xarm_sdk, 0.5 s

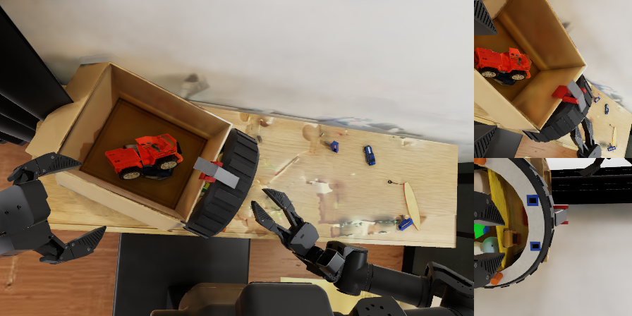R 260 -64 230, 64 77 2, 77 -64 -2, 38. L 249 302 394, 28 -57 -77, -90 -44 0, 108. Camera 277 230 1019, 9 -27 -96, 8 -96 28
right.set_servo_cartesian([260.5, -64.2, 230.0, -49.4, -88.6, -80.1])
right.set_gripper_position(298)
left.set_servo_cartesian([249.0, 301.6, 393.6, 179.7, -39.7, -63.7])
left.set_gripper_position(850)

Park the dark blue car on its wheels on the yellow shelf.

right.set_servo_cartesian([250.7, -75.6, 228.2, -60.5, -88.8, -69.1])
left.set_servo_cartesian([249.1, 301.7, 393.7, 179.7, -39.7, -63.7])
left.set_gripper_position(848)
